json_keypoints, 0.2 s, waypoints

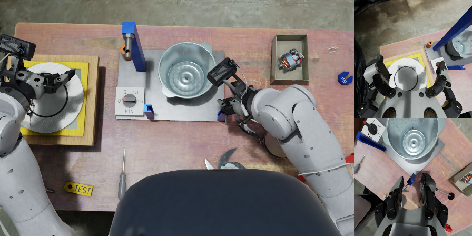R 405 -107 182, 32 40 -86, 67 -73 -8, 43. L 459 349 267, 78 -20 -59, -26 -97 -1, 121. Camera 188 23 1067, 17 0 -98, 3 -100 0
{"right": {"points": [365.8, -154.1, 284.9, 383.2, -83.3, 184.4, 426.1, -129.8, 179.1]}, "left": {"points": [365.8, 373.8, 338.6, 440.9, 281.4, 266.7, 477.6, 417.1, 268.2]}}

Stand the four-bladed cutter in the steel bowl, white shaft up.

{"right": {"points": [347.9, -164.3, 286.0, 355.2, -96.7, 181.9, 406.2, -137.1, 179.5]}}
